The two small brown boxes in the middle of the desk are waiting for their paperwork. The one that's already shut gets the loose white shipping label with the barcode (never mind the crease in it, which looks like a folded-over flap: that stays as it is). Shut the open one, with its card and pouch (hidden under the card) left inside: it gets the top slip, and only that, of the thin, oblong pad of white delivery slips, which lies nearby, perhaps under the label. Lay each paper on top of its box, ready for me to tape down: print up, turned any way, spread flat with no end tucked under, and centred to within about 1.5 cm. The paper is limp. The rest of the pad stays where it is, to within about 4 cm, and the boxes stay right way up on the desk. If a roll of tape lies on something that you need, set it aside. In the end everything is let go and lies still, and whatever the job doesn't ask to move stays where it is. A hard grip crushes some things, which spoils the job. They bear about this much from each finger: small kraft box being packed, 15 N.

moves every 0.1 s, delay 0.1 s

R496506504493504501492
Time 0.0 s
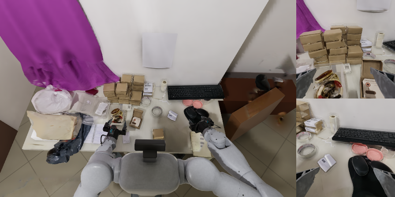C558 R583763375480556581597498525082e621700255 L459768372515530594599502483083e425736237

R493513509486509501492
R484515515485508501487
R480517518485507501490
R481520520484507500487
R481520521484506499491
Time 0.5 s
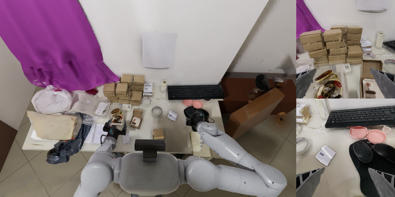C558 R579771378490573568599506508066e626697272 L459768372515530594599502483083e425736237

R482520520484506499487
R482520520484507499490
R483521520484507499487
R482522520485507500491
R483522519484508500487
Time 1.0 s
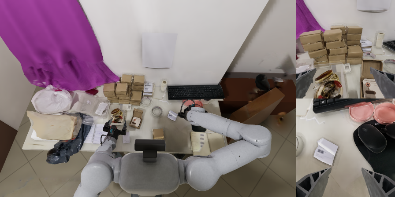C558 R570783388498591541599508487044e618683313 L459768372515530594599502483083e425736237

R484521517485507500491
R489513513492504500495
R491511510493504500492
R492512508491505500493
R491511510492504500500
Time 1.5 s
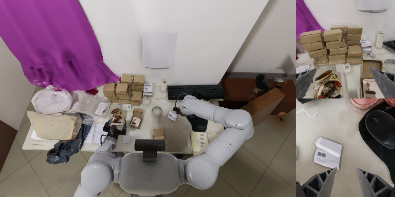C558 R565791394500598520596505473028e606684330 L459768372515530594599502483083e425736237

R492509508493503500500
R495506506496502500500
R496505505496502500500e495512505
R496505503495503501500e495515505
R495505503495504501500
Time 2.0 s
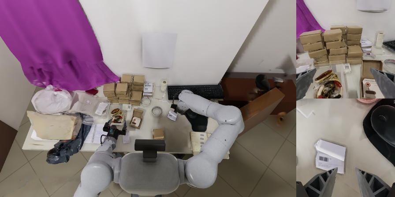C558 R562795397501600510595502467027e600688337 L459768372515530594599502483083e425736237

R496505502494503500500
R495504504495502501500
R496504504495503501500e494517504
R498503503497502500500e499518500
R497503500
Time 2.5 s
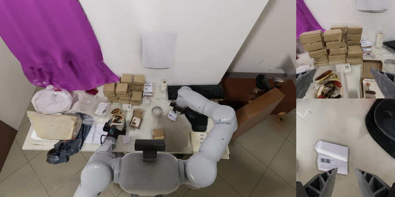C558 R561797399500600501593500462027e596693339 L459768372515530594599502483083e425736237

R500502498
R501500500
hold
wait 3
R500510499500501500500
R500518497
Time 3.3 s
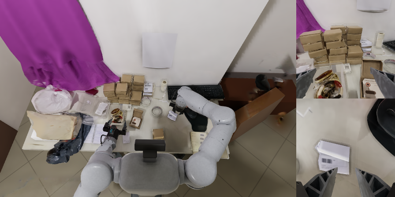C558 R560798399500600500592500462027e596696339 L459768372515530594599502483083e425736237

R499520496499502500500
R500513497e501517497
R500510499e502517496
R498511498
R500511498
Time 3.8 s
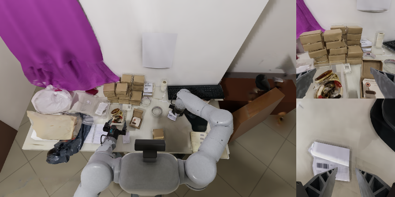C558 R561805398500600500592500460027e595702339 L459768372515530594599502483083e425736237

R499508500
R499507500
R499505500e501511496
R499505500e502512496
R498506499
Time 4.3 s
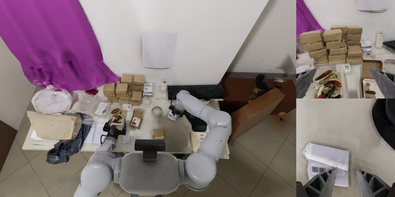C558 R560808398500600500592500460027e595705338 L459768372515530594599502483083e425736237

R500507498
R499503500500500500473
R498501500500500500473
R499500501501500500487
R499500501501500500492
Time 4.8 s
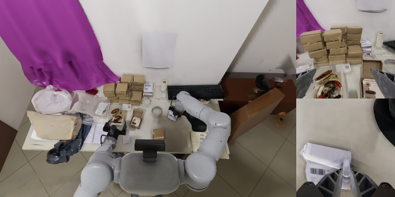C558 R561810398500600500592499460008e595707338 L459768372515530594599502483083e425736237

R499500500500500501492
R500500500500500501492
hold
hold
hold
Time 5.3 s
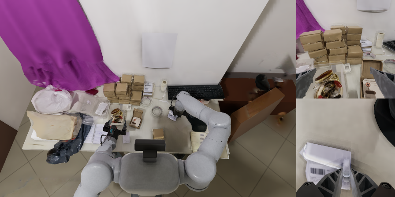C558 R560810398500600500592500460008e595706338 L459768372515530594599502483083e425736237

hold
R497486498500499500492
R494472496500498500492
R491457497501493500492
R490449495501489500492
R483449491501487500492
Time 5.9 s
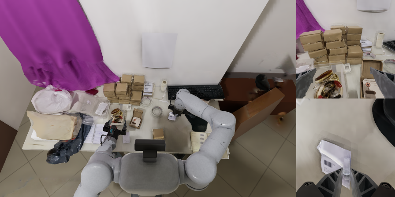C558 R558798395500600499594499466008e598702336 L459768372515530594599502483083e425736237

R478452487501487500492e510486494
R473468483501488501492e505493497
R471483481501491501492
R473490480500492500492
R472494480500491500492
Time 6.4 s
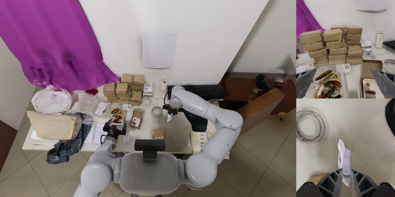C558 R546781387500600500599500485008e601695335 L459768372515530594599502483083e425736237

R471497479500490500492
R470499478500490500492
R470500479500491500492
R470501478500491499492
R471501478500490499492
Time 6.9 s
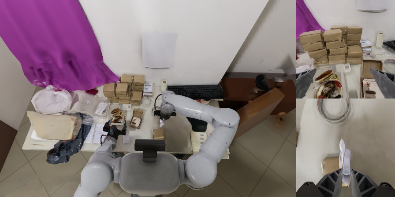C558 R533780378499600500600501499008e598695338 L459768372515530594599502483083e425736237

R471502478499490500492
R474503480500492500492e484496511
R478504483500493499492e485495510
R482502487500494499492
R488501491500496500492
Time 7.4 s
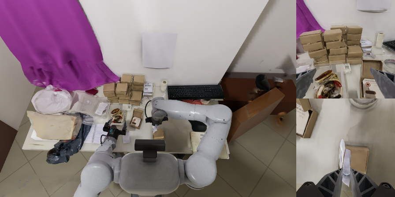C558 R520781368500600500599500514008e591695342 L459768372515530594599502483083e425736237

R491502492500496500492
R492503493500495500492
R492503493500495500492
R493503494500496499492
R494503495500497499492
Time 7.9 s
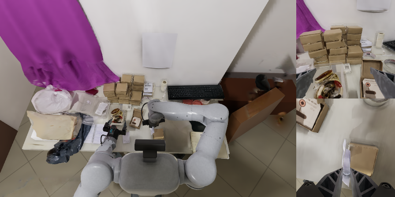C558 R515781364500600500598500521008e588695344 L459768372515530594599502483083e425736237

R495502495500497500492
R496502496
R495502495500497500492e494495503
R496502496e494495503
hold
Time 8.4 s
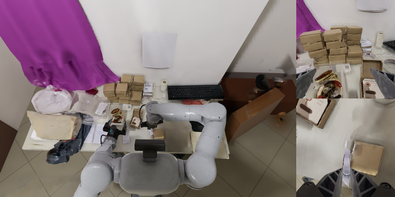C558 R512783362499600500597501525008e586695345 L459768372515530594599502483083e425736237

hold
hold
hold
hold
hold
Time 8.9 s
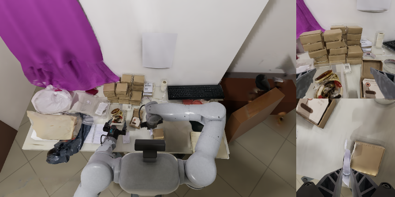C558 R512783362500600500597500526008e585695345 L459768372515530594599502483083e425736237

hold
hold
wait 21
R509511501
R519522502
R529526500
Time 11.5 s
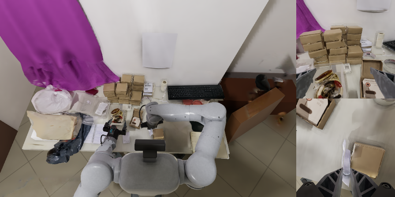C558 R513785362499600501596500527008e586695345 L459768372515530594599502483083e425736237

R531524500
R520514500
R519507500
R522505502
R518504501
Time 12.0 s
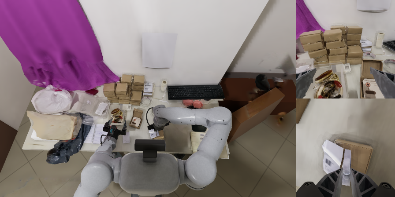C558 R524793363499600501596500527008e593698341 L459768372515530594599502483083e425736237

R514505501
R514507501
R513507500
R509507500
R508508501
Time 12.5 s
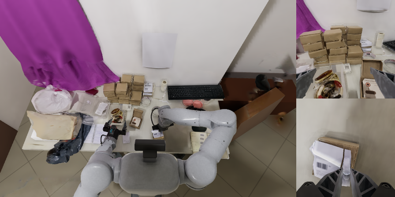C558 R530795363500600501596500526008e598698338 L459768372515530594599502483083e425736237

R508508500
R507506500
R505506500
R504506500
R503506500
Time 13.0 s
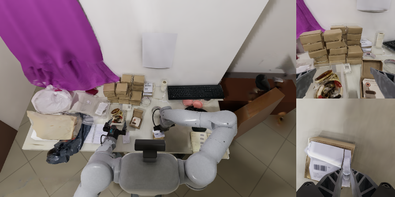C558 R533799364500600501596500526008e599700337 L459768372515530594599502483083e425736237

R503506500
R502506500
R501504500
hold
hold
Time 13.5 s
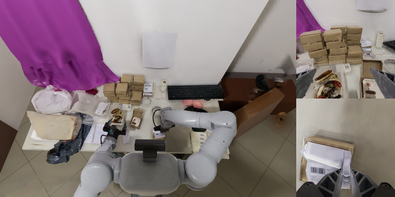C558 R533801364500600500596500526008e599700336 L459768372515530594599502483083e425736238

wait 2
R501500500500500500514 L505502506492501502500
R501500500500500500508 L510505511484501504500
R495488500502499500500 L517497520485502504500
R490475501504499501500 L521498524485502503500
R479472503509499504500 L520497525487502502500
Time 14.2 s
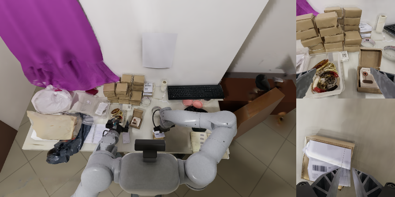C558 R532798363500600502596500527016e599700337 L463772376514553584598503481083e425744249

R472476505514498505500 L518497524489501502500
R474481501512498504500 L513499519491501502500
R470490501511498504500 L514499518490502502500e458489567
R465496503513497505500 L511503518488502505500e460481574
R466500498511497505500 L511502519489502506500e475482569
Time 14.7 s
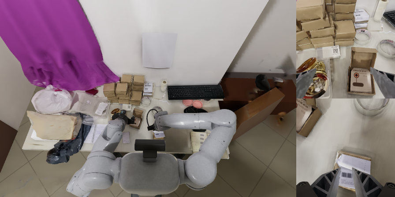C558 R519789366492597524596501529016e597699338 L472774384515571569598500479083e422751277

R466501497511497504500 L510501520489502506500e487483566
R464502499512497504500 L511500521489502505500
R466503497510497504500 L510500519490501504500
R467506497510497504500 L513500519490501503500e507484548
R465508499512498504500 L514502519488501503500e509480549
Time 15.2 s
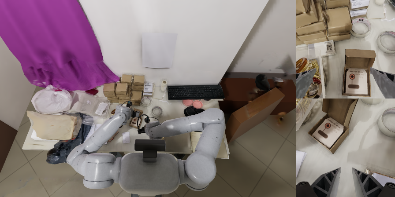C558 R502789368483588544594502533016e586706343 L478777391511586550597502476083e418744307

R468508497511498503500 L510501519490501504500
R469512497510497504500 L511501518490501503500
R470515499511497504500 L513502516488501503500e511471541
R473517497510498503500 L511501517490501503500e509467539
R483511496505499502500 L504498514495501503500
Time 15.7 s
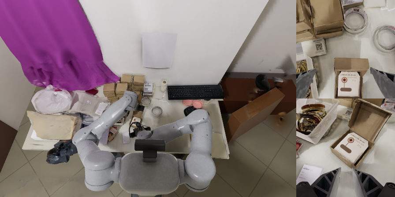C558 R486794369475574562593501537016e573714345 L484779398507595530596501473083e424733327

R486509497506499502500 L507500512494500503500
R487507502510499503500 L510503511491501503500
R488510497508498502500 L509501513492501502500e516475525
R490508498506499502500 L506500511494500502500e512473521
R493505499504500501500 L503500508496500502500
